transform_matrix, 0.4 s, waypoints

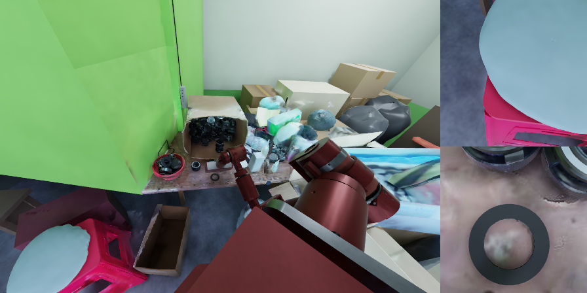R 465 -475 67, 40 -27 -88, -57 -82 -1, 73. L 584 410 30, 74 1 -68, 1 -100 -1, 74. Base. Head -47 43. Camera 103 -55 739, 48 -58 -65, -73 -68 7
right matrix: 0.717 -0.572 0.397 0.465 -0.505 -0.820 -0.270 -0.475 0.480 -0.007 -0.877 0.067; gripper: 0.073
left matrix: 0.676 0.008 0.737 0.584 -0.001 -1.000 0.012 0.410 0.737 -0.008 -0.676 0.030; gripper: 0.074
base: 0.000 0.000 0.000
head: -0.812 0.750

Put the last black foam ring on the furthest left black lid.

right matrix: 0.715 -0.577 0.395 0.465 -0.509 -0.817 -0.272 -0.470 0.480 -0.006 -0.877 0.016; gripper: 0.074
